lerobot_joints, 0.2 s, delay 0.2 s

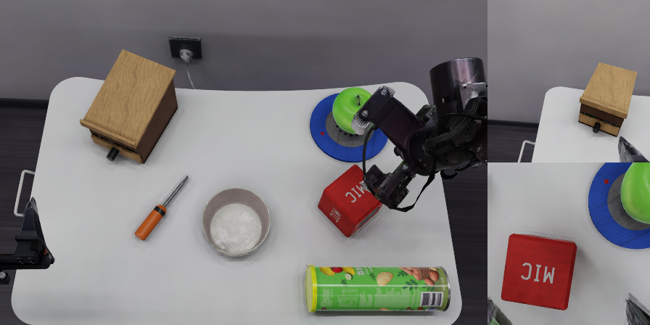R joints 6 95 63 -40 -16 -41, 350 -224 151, 23 31 -92, 76 -65 -3, 87. L joints -3 6 3 -5 -2 -3, 249 300 227, 98 -1 -19, 0 -100 5, 87. Camera 7 0 865, 43 -2 -90, 0 -100 2
{"right_j1.pos": 6.3, "right_j2.pos": 95.0, "right_j3.pos": 63.1, "right_j4.pos": -40.1, "right_j5.pos": -16.2, "right_j6.pos": -41.3, "right_grip.pos": 99, "left_j1.pos": -2.9, "left_j2.pos": 6.3, "left_j3.pos": 2.8, "left_j4.pos": -4.6, "left_j5.pos": -2.4, "left_j6.pos": -2.6, "left_grip.pos": 99}

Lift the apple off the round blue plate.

{"right_j1.pos": 7.5, "right_j2.pos": 102.9, "right_j3.pos": 72.8, "right_j4.pos": -37.5, "right_j5.pos": -11.0, "right_j6.pos": -26.4, "right_grip.pos": 100, "left_j1.pos": -2.9, "left_j2.pos": 6.3, "left_j3.pos": 2.8, "left_j4.pos": -4.6, "left_j5.pos": -2.4, "left_j6.pos": -2.6, "left_grip.pos": 99}
